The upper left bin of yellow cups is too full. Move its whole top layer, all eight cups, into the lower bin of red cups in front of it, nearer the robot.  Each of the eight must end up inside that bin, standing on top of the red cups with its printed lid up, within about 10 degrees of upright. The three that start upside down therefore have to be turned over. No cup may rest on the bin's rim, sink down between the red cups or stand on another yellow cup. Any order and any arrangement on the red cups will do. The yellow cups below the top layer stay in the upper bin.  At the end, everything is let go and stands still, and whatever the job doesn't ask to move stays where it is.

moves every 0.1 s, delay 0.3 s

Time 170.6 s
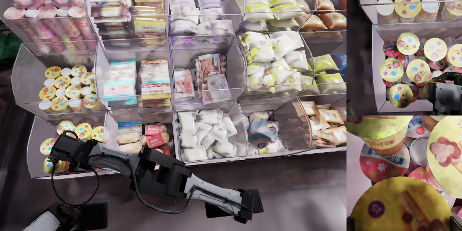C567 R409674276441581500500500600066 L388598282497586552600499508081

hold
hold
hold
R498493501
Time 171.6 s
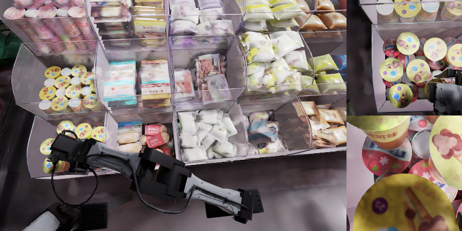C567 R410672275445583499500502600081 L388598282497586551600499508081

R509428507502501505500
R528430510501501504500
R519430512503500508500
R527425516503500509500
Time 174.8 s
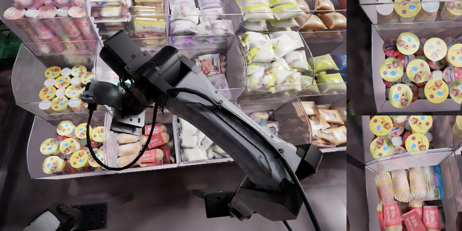C567 R469602293443582499500502600081 L388598282497586551600499508081

R500495500
R500496501
R500495501
R500496501
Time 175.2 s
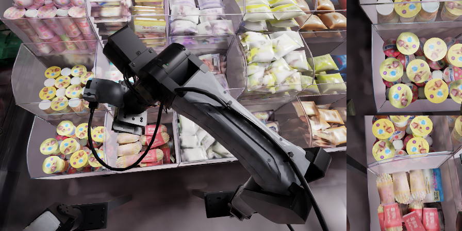C567 R469600293442581498499502600081 L388598282497586551600499508081

R500498501
hold
hold
hold
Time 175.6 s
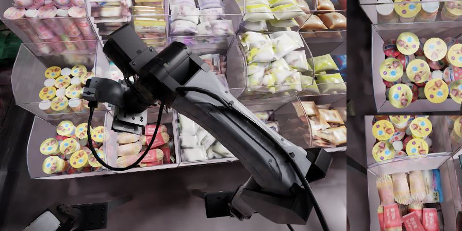C567 R469599293441581499499501600081 L388598282497586551600499508081

hold
hold
hold
hold
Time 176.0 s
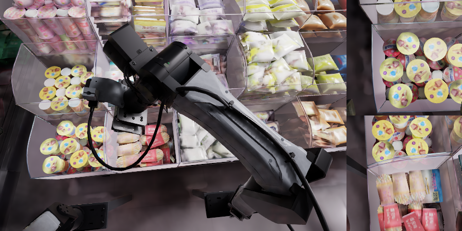C567 R469599293441581499499501600081 L388598282497586551600499508081

hold
hold
hold
hold
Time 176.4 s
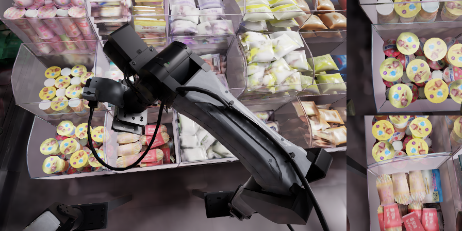C567 R469599293441581499499501600081 L388598282497586551600499508081

hold
hold
hold
hold
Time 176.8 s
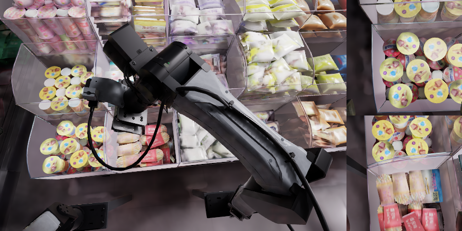C567 R469599293441581499499501600081 L388598282497586551600499508081

done
